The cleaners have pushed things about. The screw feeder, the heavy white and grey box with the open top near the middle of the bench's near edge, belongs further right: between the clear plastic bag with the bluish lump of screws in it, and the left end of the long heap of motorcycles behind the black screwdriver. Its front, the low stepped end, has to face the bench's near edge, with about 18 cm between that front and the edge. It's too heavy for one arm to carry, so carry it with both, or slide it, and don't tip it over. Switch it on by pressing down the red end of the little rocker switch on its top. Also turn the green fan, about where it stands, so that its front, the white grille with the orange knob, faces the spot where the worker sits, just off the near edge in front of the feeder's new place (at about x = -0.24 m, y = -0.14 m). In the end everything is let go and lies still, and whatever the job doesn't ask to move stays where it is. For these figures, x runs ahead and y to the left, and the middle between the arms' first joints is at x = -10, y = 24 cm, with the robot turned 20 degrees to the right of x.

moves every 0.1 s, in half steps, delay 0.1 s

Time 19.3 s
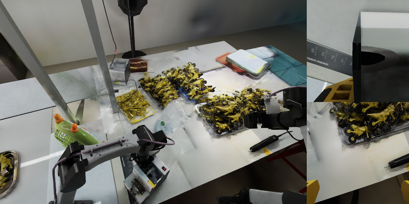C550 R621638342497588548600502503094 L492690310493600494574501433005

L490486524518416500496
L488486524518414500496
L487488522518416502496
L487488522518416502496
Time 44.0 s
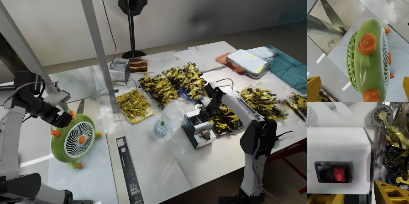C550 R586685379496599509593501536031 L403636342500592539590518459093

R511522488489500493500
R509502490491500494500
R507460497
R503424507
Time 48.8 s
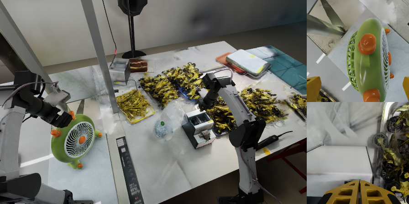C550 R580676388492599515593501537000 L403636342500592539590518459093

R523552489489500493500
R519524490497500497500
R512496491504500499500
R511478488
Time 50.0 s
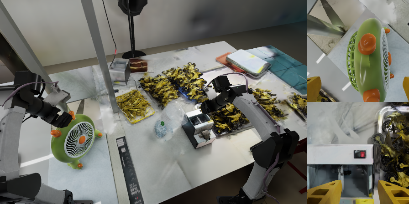C550 R582663378485591538593500536045 L403636342500592539590518459093

R518486449518508504522
R516492457519508505522
R520488451521508505510
R517480461518506504500
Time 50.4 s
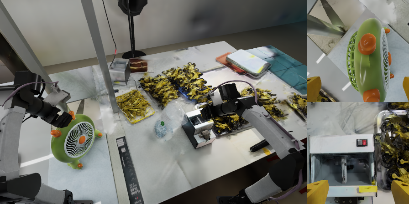C550 R583662371482585549594501533071 L403636342500592539590518459093

R516480467514506501522
R515490471512506501522
R515496471512506501510
R515492471514506501500
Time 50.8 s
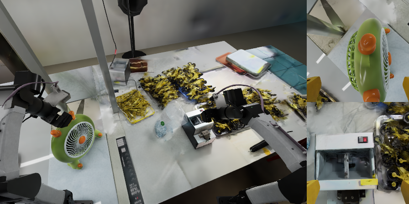C550 R583659368480581556595501532093 L403636342500592539590518459093

R517488471514506503500
R517488471514506503500
R516492475512506501500
R515496481506506499500
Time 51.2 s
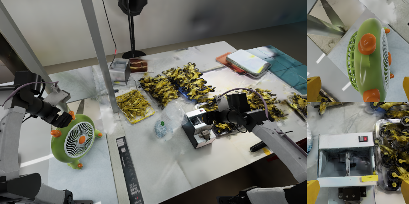C550 R584658365478576561595502532093 L403636342500592539590518459093

R514500485502506499500
R511502488502506499500
R511502488503506497500
R513502487503504497500
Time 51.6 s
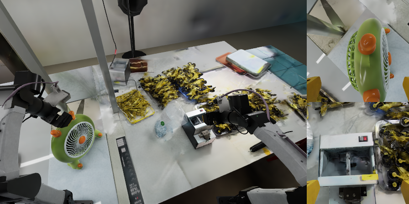C550 R584658364478575562595502531093 L403636342500592539590518459093

R511498490
R507496496
R506500499
R504502501
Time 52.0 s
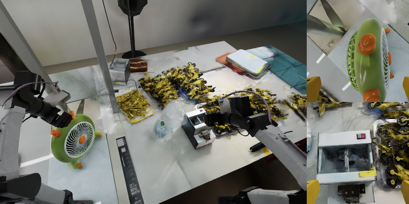C550 R585657363480574564595500530093 L403636342500592539590518459093

hold
hold
hold
hold
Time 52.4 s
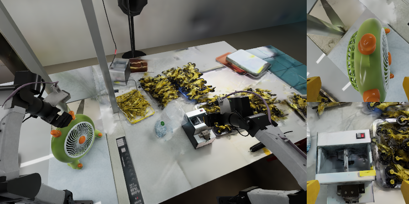C550 R585657363480574564596500530093 L403636342500592539590518459093

hold
hold
hold
hold
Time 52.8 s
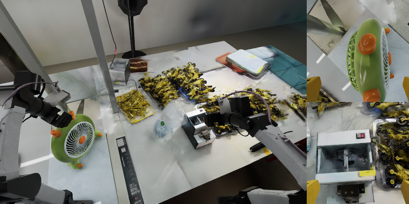C550 R585657363480574564596500530093 L403636342500592539590518459093

hold
hold
hold
hold
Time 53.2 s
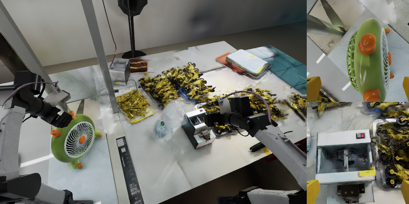C550 R585657363480574564596500530093 L403636342500592539590518459093

done
